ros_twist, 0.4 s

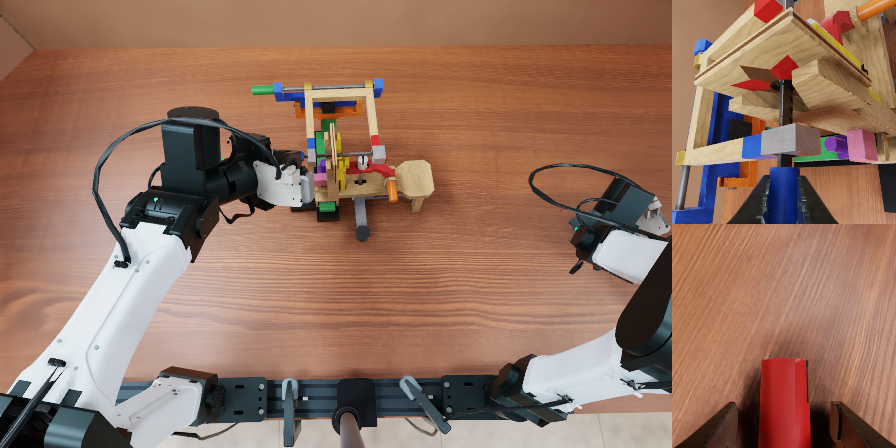R 282 -496 14, 23 -62 -75, -95 -32 -3, 47. L 360 93 209, 54 -64 -55, -72 -1 -69, 14. Camera 62 30 787, 31 0 -95, -1 -100 0

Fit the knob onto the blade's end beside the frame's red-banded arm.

right_twist: {linear: {x: 0.001, y: 0.001, z: -0.002}, angular: {x: 0.00, y: 0.01, z: 0.02}}
right_gripper: {position: 0.009}
left_twist: {linear: {x: 0.000, y: 0.000, z: 0.000}, angular: {x: 0.00, y: 0.00, z: 0.00}}
left_gripper: {position: 0.000}
